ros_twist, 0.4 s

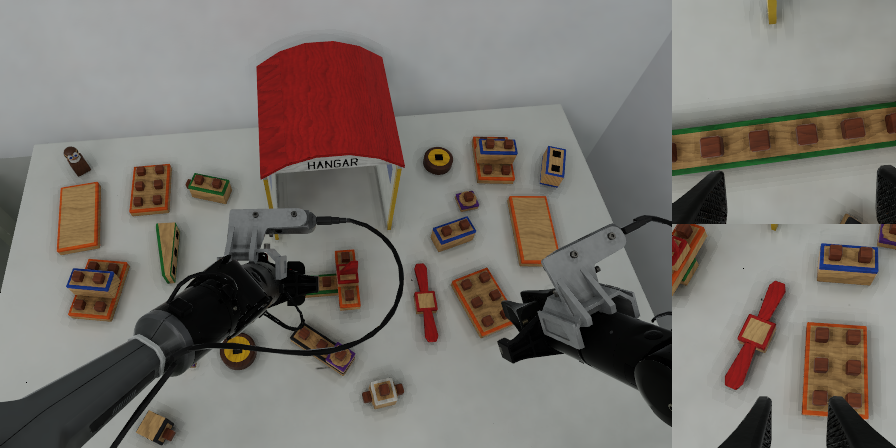R 234 -206 189, 59 22 -77, 34 -94 0, 25. L 338 93 109, 46 -10 -88, -12 -99 5, 62. Camera 31 36 772, 50 -6 -86, -11 -99 0

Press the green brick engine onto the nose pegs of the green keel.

right_twist: {linear: {x: 0.000, y: 0.000, z: 0.000}, angular: {x: 0.00, y: 0.00, z: 0.00}}
right_gripper: {position: 0.027}
left_twist: {linear: {x: 0.074, y: 0.112, z: -0.006}, angular: {x: -0.09, y: -0.38, z: -0.14}}
left_gripper: {position: 0.063}
